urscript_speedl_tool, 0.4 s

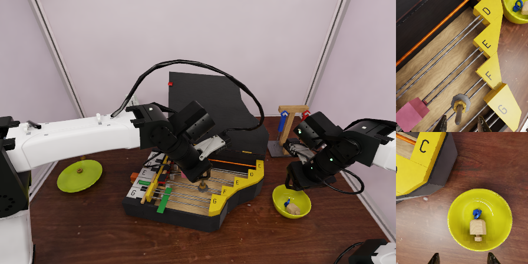R 273 487 375, -14 94 31, 98 8 20, 45. L 12 454 390, 41 87 26, 53 0 -85, 31. Camera 630, 0 62 78, 100 1 0

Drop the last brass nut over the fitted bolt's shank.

speedl(in_tool([0.025, -0.033, 0.007, 0.18, 0.25, -0.20]), a=5) # right
rq_move(133) # right
speedl(in_tool([-0.058, -0.074, -0.045, 0.15, 0.00, -0.25]), a=5) # left
rq_move(171) # left
